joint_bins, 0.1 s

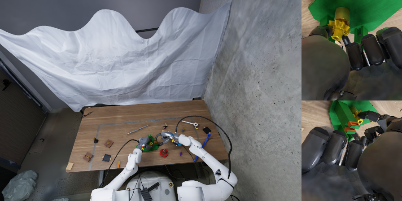R joints -47 -68 -28 -111 13 6 25, 446 -97 145, -34 55 -77, -94 -23 25, 51, tips -75 -136 221, -75 -199 222, -31 -144 124, -10 -148 122, 4 -150 111. L joints 51 24 47 -116 53 37 -20, 483 -41 59, 11 -46 -88, 97 23 0, 25, tips -50 143 225, -48 177 225, -23 143 133, -4 147 129, 11 154 117. Camera -90 -40 1311, 67 -1 -75, -6 -100 -3

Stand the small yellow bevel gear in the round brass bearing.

128 128 128 128 128 128 128 136 128 128 128 128 128 128 128 128 128 128 128 128 128 128 128 128 128 128 128 128 128 128 75 128 128 128 128 128 128 128 128 128 128 128 128 128 128 128
